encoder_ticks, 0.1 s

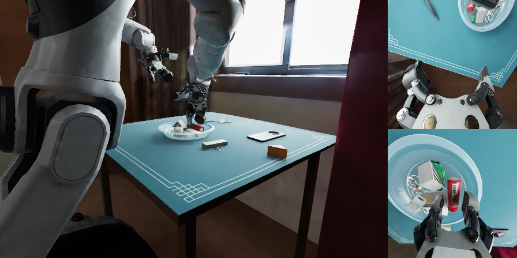R joints -27 -87 0 -57 -41 -27 58, 392 63 41, 0 21 -98, 100 0 0, 45. L joints 18 -16 -4 -92 35 -47 -26, 399 325 202, 15 -45 -88, -95 -32 0, 120. Camera -192 -656 259, 61 75 -25, 78 -63 0
1745,1057,2047,1400,1581,1736,2703,45,2255,1863,2001,998,2441,1510,1747,120

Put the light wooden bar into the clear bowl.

1754,1070,2054,1365,1598,1746,2730,45,2255,1863,2001,998,2441,1510,1747,121
